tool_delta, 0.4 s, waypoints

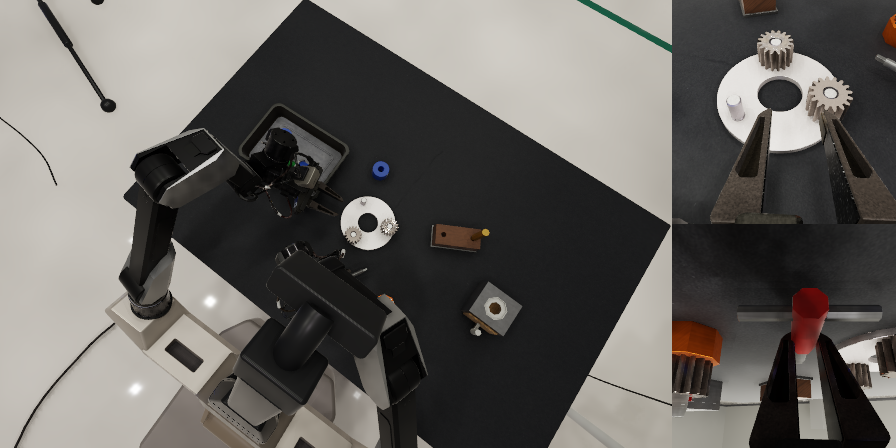R 28 820 54, 42 89 18, -39 0 92, 15. L -2 770 221, 87 30 -38, -40 -1 -92, 29. Camera 855, 0 98 22, 100 0 0

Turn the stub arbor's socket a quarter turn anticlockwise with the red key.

R472474498493513537485 L500502501500500501501
